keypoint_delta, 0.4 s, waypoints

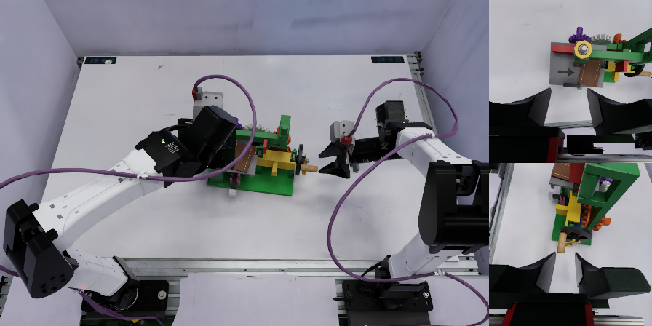R 177 834 459, -91 41 10, 6 -10 99, 38. L -93 747 444, 7 70 71, 100 -1 -10, 72. Camera 955, -2 88 48, 100 2 0

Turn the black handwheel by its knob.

R511484493499499492498501501 L500500500504500500496500500
